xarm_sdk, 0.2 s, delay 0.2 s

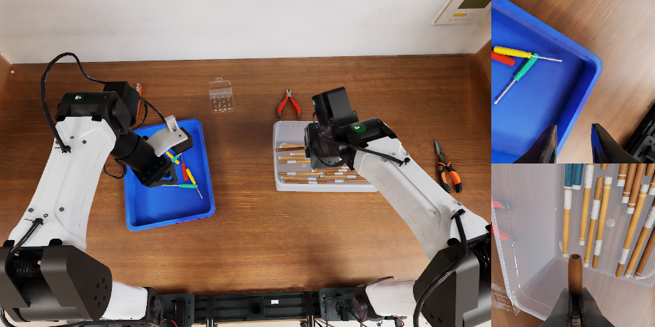R 364 -148 136, 37 8 -93, -93 -5 -37, 7. L 280 188 183, -12 -35 -93, -74 -59 31, 24. Camera 67 30 794, 37 -2 -93, -3 -100 1
right.set_servo_cartesian([364.3, -148.5, 135.9, -158.0, 3.2, -85.5])
right.set_gripper_position(62)
left.set_servo_cartesian([280.4, 187.8, 182.7, 161.3, -11.0, -48.0])
left.set_gripper_position(218)

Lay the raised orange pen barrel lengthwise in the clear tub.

right.set_servo_cartesian([379.9, -164.2, 144.3, -160.6, 4.7, -89.6])
right.set_gripper_position(0)
left.set_servo_cartesian([279.5, 187.9, 180.7, 161.0, -10.8, -47.8])
left.set_gripper_position(220)
